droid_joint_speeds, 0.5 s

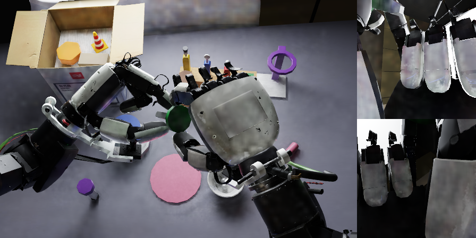R joints -30 -64 26 -140 -70 74, 385 31 247, 22 91 -36, -76 -8 -65, 36, tips 40 102 69, 43 40 74, 22 73 5, 37 71 -9, 48 71 -25. L joints 49 -67 76 8 -73 -16, 403 51 224, -47 -74 47, 87 -34 35, 18, tips 45 -93 69, 44 -48 71, 22 -72 11, 34 -72 -3, 47 -70 -18. Camera 136 -7 712, 47 7 -88, 1 -100 -8

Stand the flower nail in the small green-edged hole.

[0.00, 0.00, 0.00, 0.00, 0.00, 0.00, 0.72, 0.000, 0.000, 0.000, 0.000, 0.000, 0.000, 0.000, 0.000, 0.000, 0.000, 0.000, 0.000, 0.000, 0.000, 0.000, 0.04, 0.01, 0.11, 0.03, -0.04, -0.13, 0.74, 0.000, 0.000, 0.000, 0.000, 0.000, 0.000, 0.000, 0.000, 0.000, 0.000, 0.000, 0.000, 0.000, 0.000, 0.000]
